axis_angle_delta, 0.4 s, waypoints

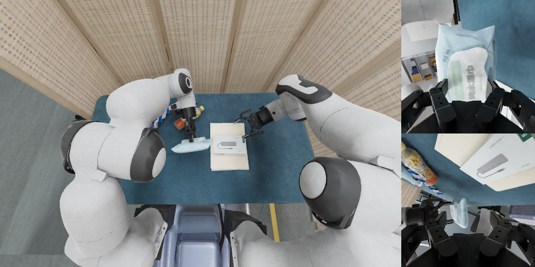R 499 -150 175, -41 78 -48, -75 -59 -32, 76. L 426 80 161, -84 -26 -47, 51 -8 -86, 67. Camera 199 10 870, 34 5 -94, 12 -99 0

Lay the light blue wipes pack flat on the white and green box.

right position: 0.3 3.3 1.4; rotation: 0.80 0.03 0.61 15.2; gripper: 7.6
left position: 0.1 -3.4 0.6; rotation: -0.20 -0.07 0.98 15.9; gripper: 2.7
